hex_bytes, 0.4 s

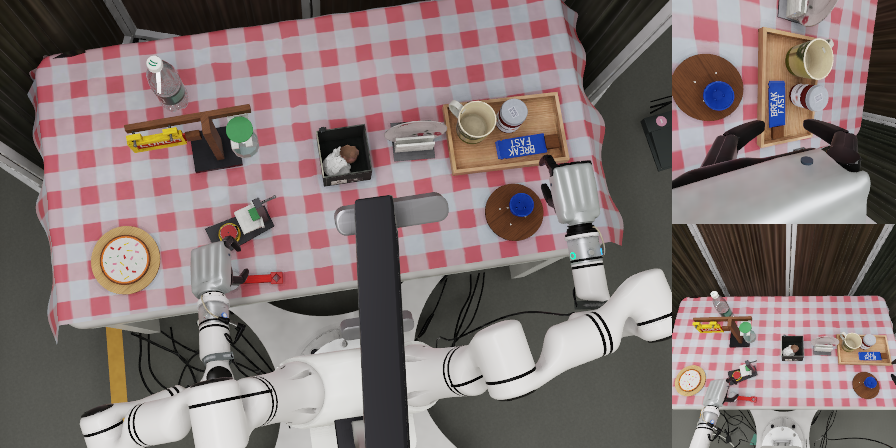R 405 1590 369, -27 84 48, -15 -53 84, 38, tips 2 71 130, 4 130 137, -8 89 82, -26 88 79, -46 93 78. L -195 1714 218, 48 85 20, -32 -5 95, 38, tips -3 65 132, -2 125 140, 9 85 83, 27 86 78, 45 93 75. Camera 1814, 0 99 17, 100 0 0

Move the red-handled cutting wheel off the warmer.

80080080080080080092C8008008008008008008008008008008008008008008008E76909DC972BB9A55A6D800800800800800800800800800800800800800800800
